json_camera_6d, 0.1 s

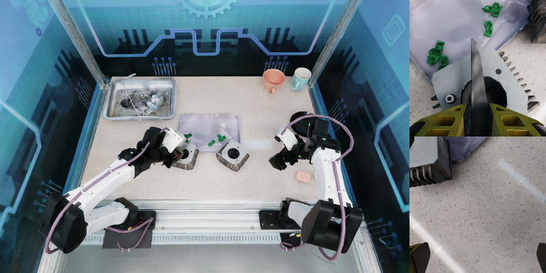R 297 63 908, -38 10 92, 71 -60 36, 92. L -107 60 925, 50 -4 86, 69 61 -37, 17. Camera 960, -1 -50 -86
{"right": {"position": [0.297, 0.063, 0.908], "rotation": [-0.589, -0.792, -0.161, 0.713, -0.603, 0.358], "gripper": 0.092}, "left": {"position": [-0.107, 0.060, 0.925], "rotation": [0.515, -0.788, -0.338, 0.695, 0.615, -0.373], "gripper": 0.017}}

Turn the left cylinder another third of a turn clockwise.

{"right": {"position": [0.292, 0.059, 0.904], "rotation": [-0.590, -0.783, -0.197, 0.700, -0.618, 0.359], "gripper": 0.093}, "left": {"position": [-0.107, 0.060, 0.925], "rotation": [0.515, -0.788, -0.338, 0.695, 0.615, -0.374], "gripper": 0.000}}
